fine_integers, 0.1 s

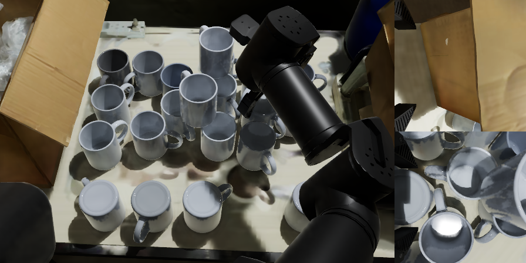R 577 -340 79, 13 11 -99, 67 -74 0, 92. L 265 336 137, 78 -24 -58, -28 -96 3, 108. Camera -2 -200 862, 54 1 -84, 1 -100 -1
57715,-34038,7913,-28664,-11088,-2428,9163,26513,33648,13704,26447,-3539,13542,10780

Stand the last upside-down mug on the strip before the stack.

57716,-34037,7915,-28664,-11087,-2429,8942,26513,33648,13704,26447,-3539,13542,10780
